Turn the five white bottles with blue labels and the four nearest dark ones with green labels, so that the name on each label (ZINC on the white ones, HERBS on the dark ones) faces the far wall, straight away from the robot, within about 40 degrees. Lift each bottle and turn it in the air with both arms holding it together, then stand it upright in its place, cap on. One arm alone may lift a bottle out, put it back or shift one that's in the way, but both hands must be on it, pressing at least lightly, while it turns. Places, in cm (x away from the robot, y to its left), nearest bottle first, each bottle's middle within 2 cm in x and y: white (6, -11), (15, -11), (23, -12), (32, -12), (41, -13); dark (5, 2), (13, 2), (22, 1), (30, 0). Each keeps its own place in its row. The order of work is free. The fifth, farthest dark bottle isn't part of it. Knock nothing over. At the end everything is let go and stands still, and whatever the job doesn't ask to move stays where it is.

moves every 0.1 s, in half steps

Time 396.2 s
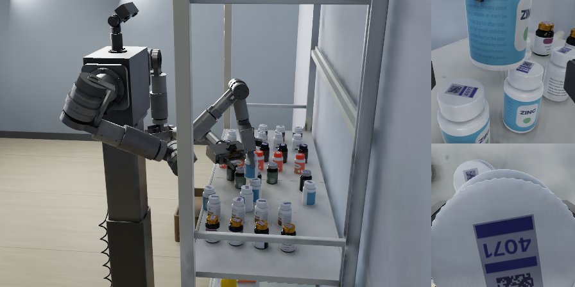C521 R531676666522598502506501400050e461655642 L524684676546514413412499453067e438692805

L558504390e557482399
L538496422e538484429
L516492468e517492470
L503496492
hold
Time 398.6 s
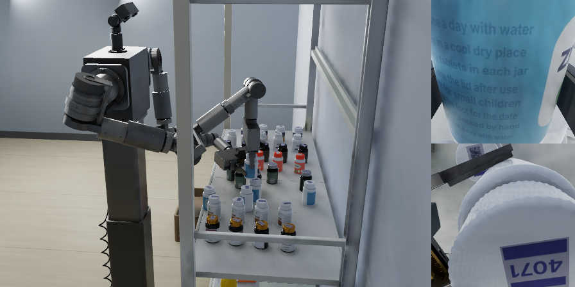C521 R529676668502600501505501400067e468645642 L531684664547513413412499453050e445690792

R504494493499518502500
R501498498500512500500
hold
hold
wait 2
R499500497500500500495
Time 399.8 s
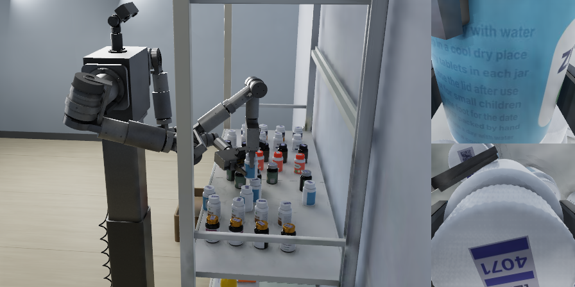C521 R529676666501600501499501400050e469644640 L531684664547513413412499453050e445690792

R500502500500500500486e505500489
R501502498498500499486
R500498500500500500486
R500500500500456500490
R500500500500414500490
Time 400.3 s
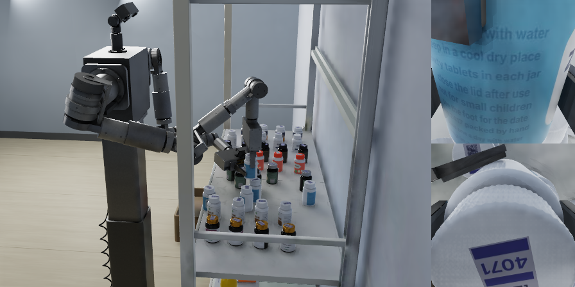C521 R529676667501600501522501402050e470644638 L531684664547513413412500453050e445690792

R500500496498404499490 L500500500500500500507
R503500495498404499490
R503500495498402499490
R502500494498402499490
R502500494498406499490
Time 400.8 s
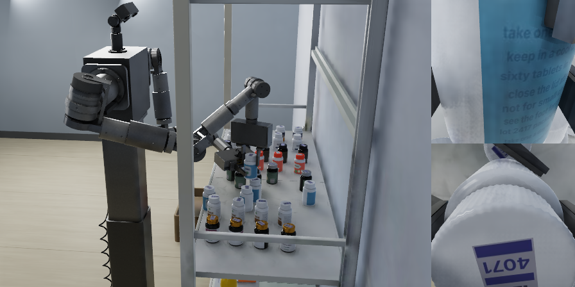C521 R529676667501600501592499460050e473643630 L531684664547513413412500453050e445690792

R502500494497404501490
R500500496497404501490
R502500497500402500490
R502500494500404500490
R503500492498404499490
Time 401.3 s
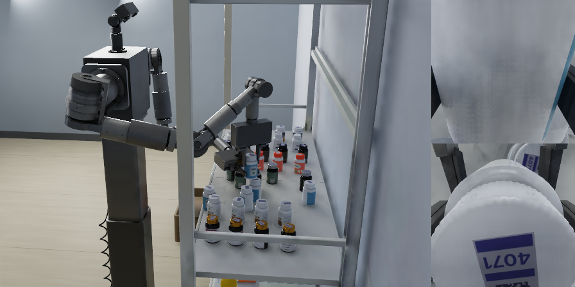C521 R529676666501600501587499550050e476641625 L531684664547513413412500453050e445690792

R500500496498404499490
R498502499500402500490
R500502500500404500490
R499502497499404502490
R498500499499448502490
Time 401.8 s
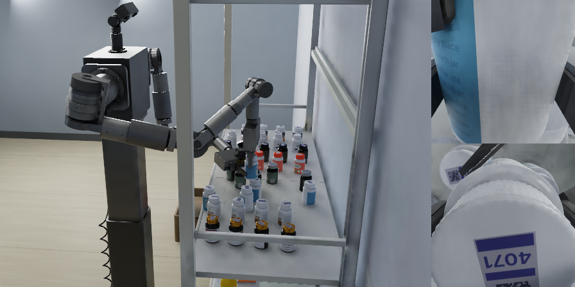C521 R529676666501600500519500598050e476641624 L531684664547513413412500453050e445690792

R499500502500488500490
R500500500500498500517 L500500500500500500490
R498502499500498500517
R498502499500500500507
hold
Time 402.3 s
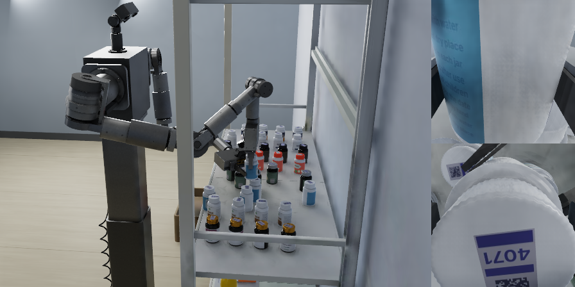C521 R529676666501600500515500599066e476641625 L531684664547513413412499453050e445690792

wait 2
R500500500500542500500
R500500500500582500500
R498500503502590501500
R497500505502590501500
R497502505502590501500
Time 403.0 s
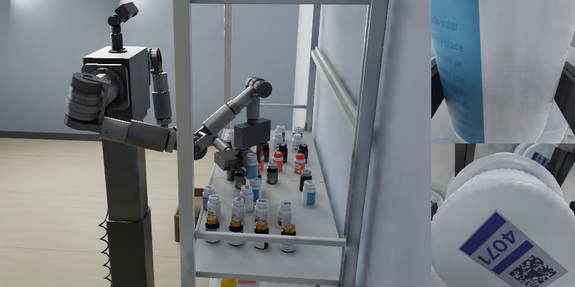C521 R530676665501600500580499560066e474643629 L531684664547513413412499453050e445690792

R497502505500590500500
R497500505500590500500
R497500505503588499500
R498500503503590499500
R498502503502592501500 Le507498507
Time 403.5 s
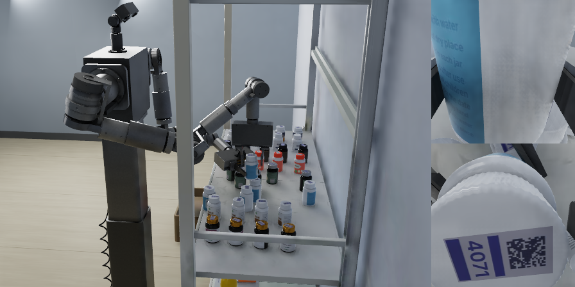C521 R530676665502600500599498484066e471644635 L531684664547513413412499453050e445690792

R498502506514550497500 Le507498507
R499500509527506491500
R499504502531500489500
R498504499531502489500
R498506499531502489500
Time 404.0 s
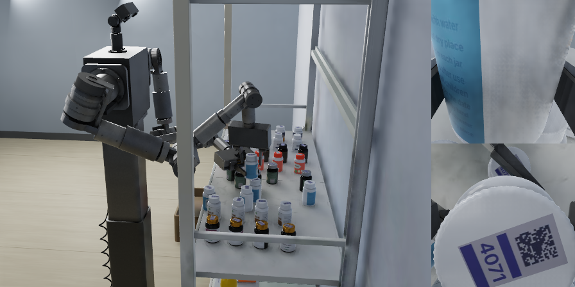C521 R530675667511597524593499464066e465653633 L531684664547513413412499453050e446690793

R498504499528500489500e476546463
R498506496516500494500e489528469
R500508488
hold
hold
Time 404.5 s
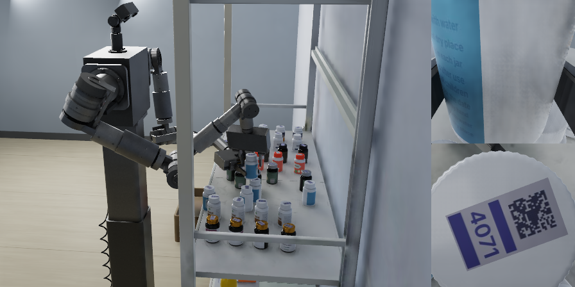C521 R530676666514593533593499463066e463659628 L531684664547513413412499453050e446690793

hold
R500500500500500500469
R500500500500500500469
R500500500500500500486
R500500500500500500486
R500500500500500500486
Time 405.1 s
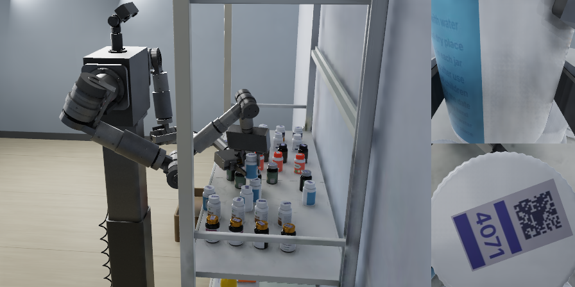C521 R530676666514593534593499464051e463659628 L531684664547513413412499453050e446690793

L500498500500500500518
L500500500500500500518
L500500500500500500507
hold
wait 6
L496500517e495504516
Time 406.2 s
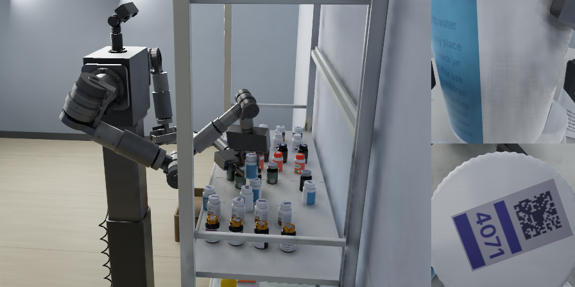C521 R530676666514593534593499464051e463659628 L531684664547513412412499453067e445690796

L483504560e478510557
L463504609500498500500e458516603
L446502636e442510632
L433494638e438500638
L436486616e447490620
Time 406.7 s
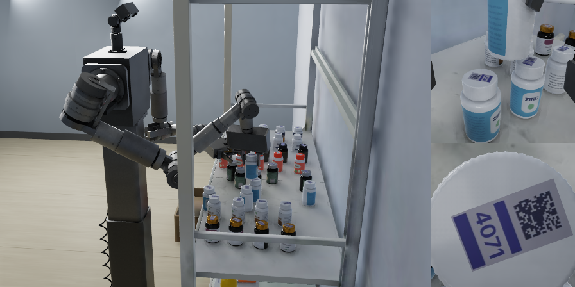C521 R530676666514593534593499464051e463659628 L519681692547512413412499452067e435691819

L453488574503502499500e466488580
L478498531e485494535
L496502507
hold
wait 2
R511500502e506492502
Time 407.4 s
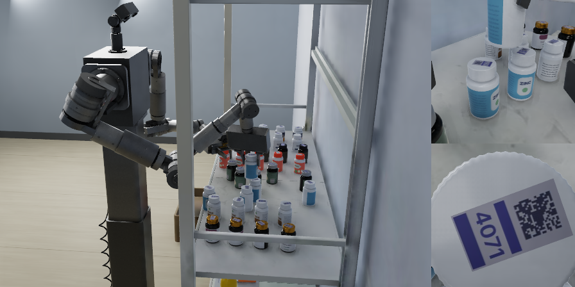C521 R530676666514593533593499463051e463658628 L515680699547513412412500453067e432690828

R539504506e517478499
R565508510e529464499
R572510513e533456500
R563510512e531456500
R542506508e521470501
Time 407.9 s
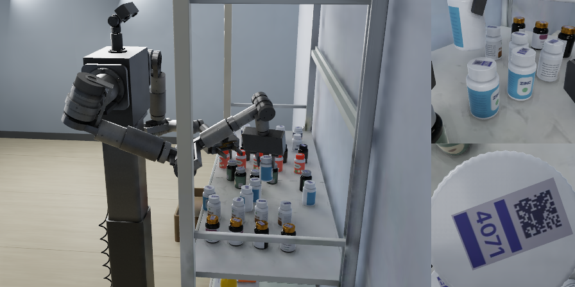C521 R545679669514593533593499463051e469651628 L515680699547513413412500453067e432690828

R517500504e509486501
hold
hold
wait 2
R507504500e503496499
R524520503e508490498
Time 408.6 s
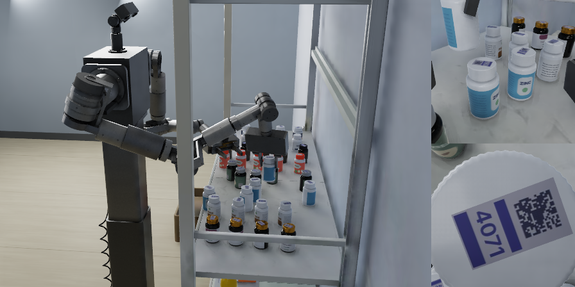C521 R548680670514593533593499463051e470648628 L515680699547513413412500453067e432690828

R542538508e511480498
R552554507e517472496
R550564508e518470497
R545566507e517468496
R536564506e517468496
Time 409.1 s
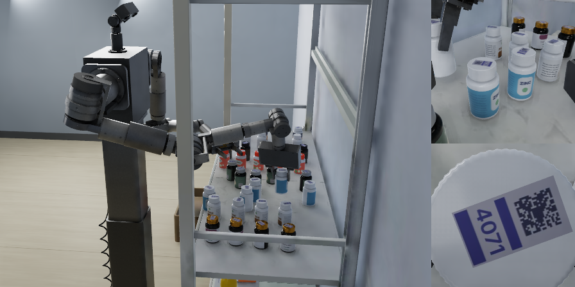C521 R561696672515593534593498463051e474642628 L515680699547513413412500453067e432690828

R524550503e514474497
R511530502e508484498
R504510500e503494499
hold
hold
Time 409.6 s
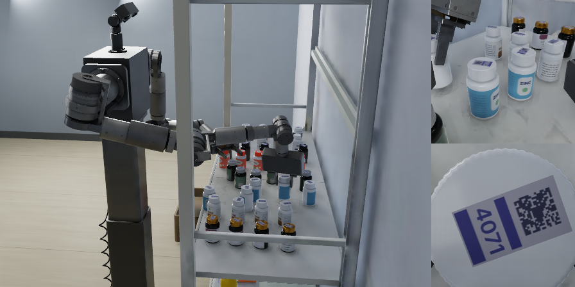C521 R563701673514593534593499464051e476638628 L515680699547513413412500453067e432690828

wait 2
R500512500
R500524500
R500524500
R500514500500500500517
R498504499500500500517
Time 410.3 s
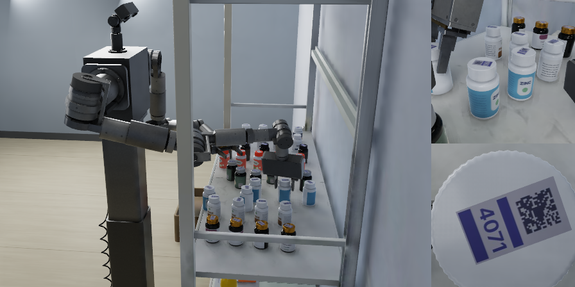C521 R564705673514593533593499464063e475639628 L515680699547513413412500453067e432690828

R498500499500500500506
hold
hold
hold
R498490499
R498476496
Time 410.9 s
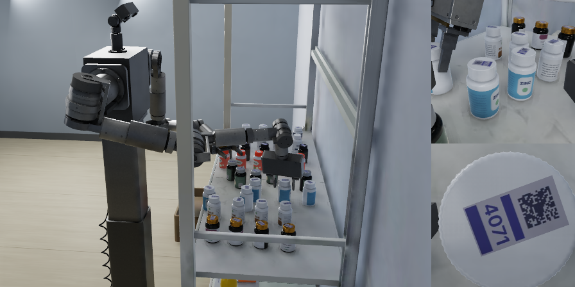C521 R563703673514593534593499464067e475639628 L515680699547513413412500453067e432690828

R499474497
R500474496
R499472494
R500474496
R499474497
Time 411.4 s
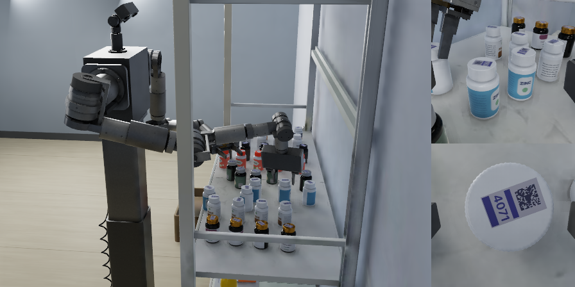C521 R562697672514593534593499464067e475639627 L515680699547513413412500453067e432690828

R498472496
R500472496
R501484498
R501494498
hold
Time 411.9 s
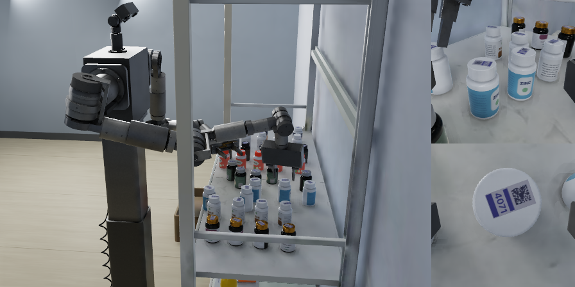C521 R562692671514593534593499464067e476638628 L515680699547513413412500453067e432690828

hold
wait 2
R488500504495500504500e498498506
R456498513486502510500e493502522
R423492517474504514500e485512542
R399484524466504516500e477514554
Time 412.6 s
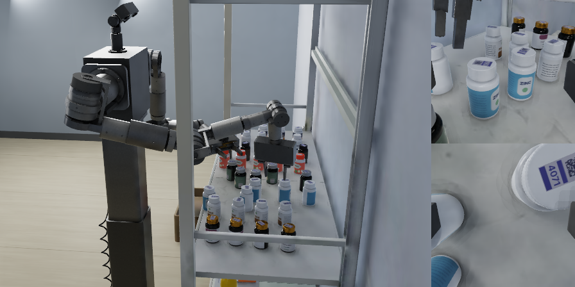C521 R551691671507598520592502460067e474640632 L515680699547513413412500453067e432690828

R396474526464508515500e475512558
R413470521469508508500e478510550
R444478517479506503500e484508532
R479492510493502500500e493504515
R495498504
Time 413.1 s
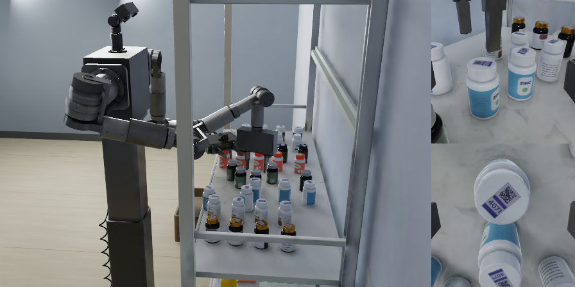C521 R535687675501600500589499455067e470642641 L515680699547513413412500453067e432690828

hold
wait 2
R500512500
R498524499
R498530499
R498522499
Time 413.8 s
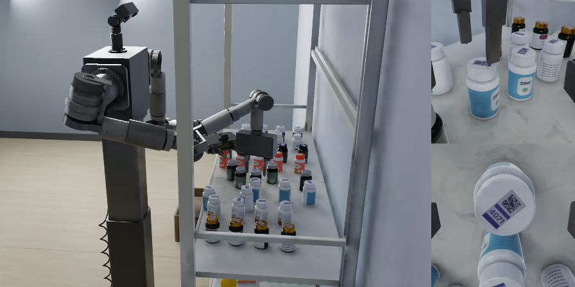C521 R535690676501600501589499455067e469644641 L515680699547513413412500453067e432690828

R498522499
R498526499
R498530499
R498520499e500508488
R497520501e501508487
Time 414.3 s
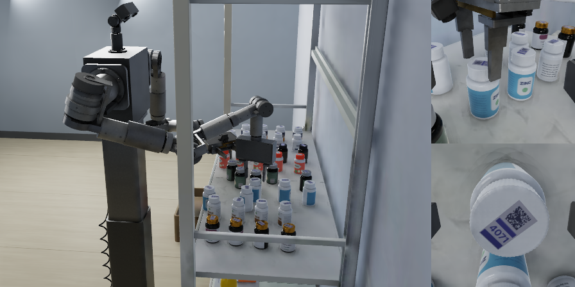C521 R535696676501600501590499456067e468646640 L515680699547513413412500453067e432690828

R500524496
R499526497
R498522499
R498520499
R498520499
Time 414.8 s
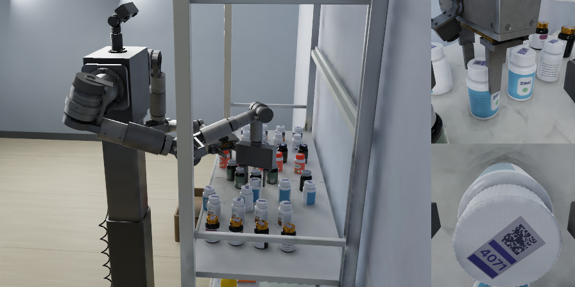C521 R535702675501600500589499455067e467648639 L515680699547513413412500453067e432690828

R498518499
R498518499
R498516499
R498512499
R500504500500500500469
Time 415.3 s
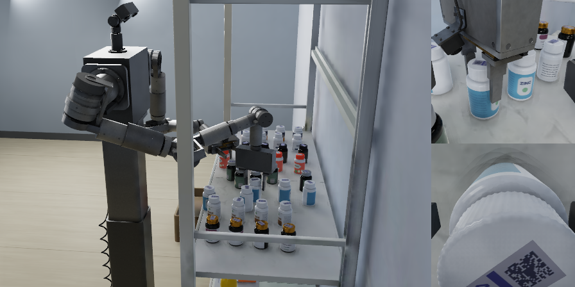C521 R534706675501600501589499455058e466650639 L515680699547513413412500453067e432690828

R500500500500500500469e505498492
R500500500500500500487e505498492
R502502497498500499486
R501500498500500500486
R500488500
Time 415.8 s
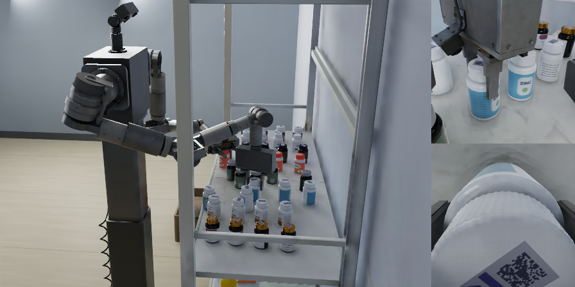C521 R534706675501600500589499455050e467650638 L515680699547513413412500453067e432690828

R500476500
R502482501
R502480501
R500474500
R502482501
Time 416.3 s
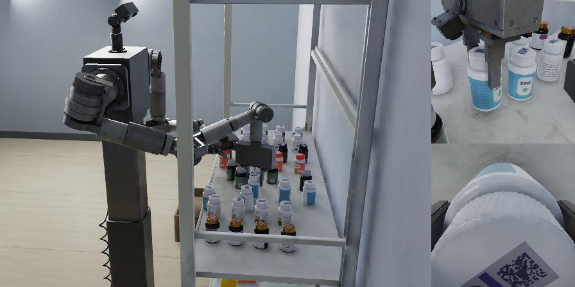C521 R534701675501600500590499455050e468648638 L515680699547513413412500453067e432690828

R502494501
hold
hold
hold
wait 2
R499470502e507488504
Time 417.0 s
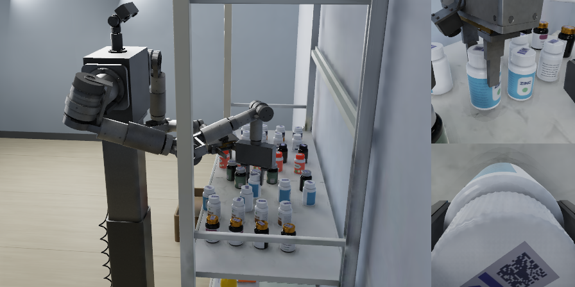C521 R534699675501600500589500455050e468647638 L515680699547513413412500453067e432690828

R490404505e517466511
R481356507e524448515
R486378507e517454514
R496444507e509478508
R499488502
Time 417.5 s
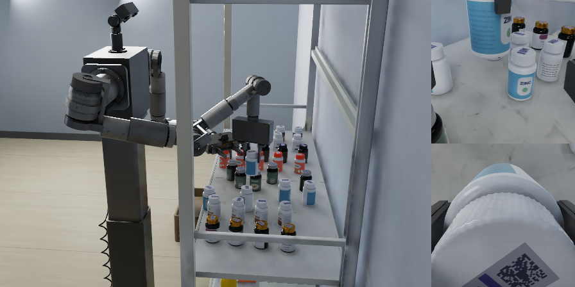C521 R531676675501600500589499455050e471640640 L515680699547513413412500453067e432690827

hold
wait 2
L511504486e510502488
L539516449e534504450
L571520408e561504408
L583512382e576498385
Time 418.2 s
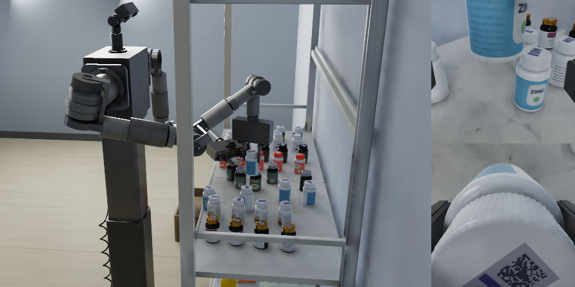C521 R531676675501600500589499455050e471640640 L524685686547514413412500453067e439691817

L570502386e570488390
L546490418e549488422
L518490464e520494468
L505496492
hold
